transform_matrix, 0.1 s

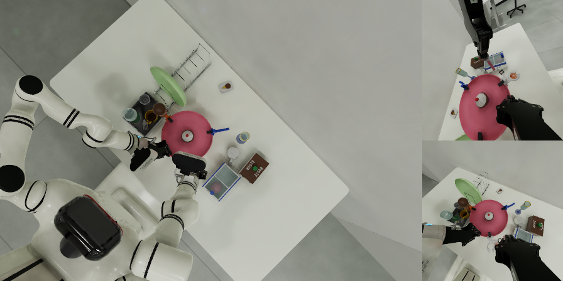R 336 -82 223, 32 15 -94, 46 -89 1, 7. L 299 30 121, 27 -51 -82, -93 7 -36, 4. Camera 368 -105 1354, 6 4 -100, 68 -73 1
right matrix: 0.830 0.458 0.319 0.336 0.432 -0.889 0.153 -0.082 0.353 0.010 -0.935 0.223; gripper: 0.007
left matrix: -0.237 -0.932 0.274 0.299 -0.858 0.068 -0.510 0.030 0.456 -0.356 -0.816 0.121; gripper: 0.004

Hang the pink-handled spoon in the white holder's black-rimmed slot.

right matrix: 0.817 0.483 0.315 0.326 0.455 -0.875 0.163 -0.079 0.355 0.010 -0.935 0.221; gripper: 0.000
left matrix: -0.237 -0.932 0.275 0.299 -0.858 0.068 -0.510 0.030 0.456 -0.357 -0.815 0.121; gripper: 0.000
